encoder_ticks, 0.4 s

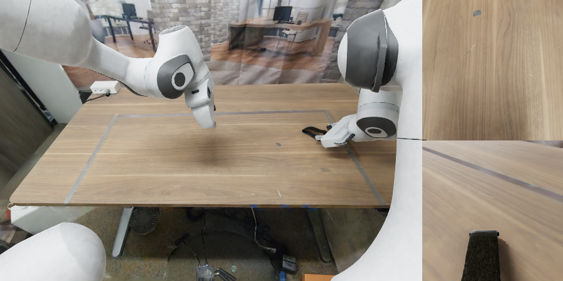R joints -1 43 -29 -112 97 120 -95, 586 -446 42, 57 51 -65, 66 -75 -1, 75. L joints 45 31 -67 -127 20 145 100, 518 5 196, 1 -31 -95, -100 -1 -1, 76. Camera 2 -8 621, 69 3 -73, 1 -100 -4
2041,2541,1723,768,3155,3413,966,75,2555,2400,1282,605,2279,3698,3191,76

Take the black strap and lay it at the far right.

2040,2551,1720,779,3158,3407,961,78,2550,2410,1284,610,2278,3699,3189,78
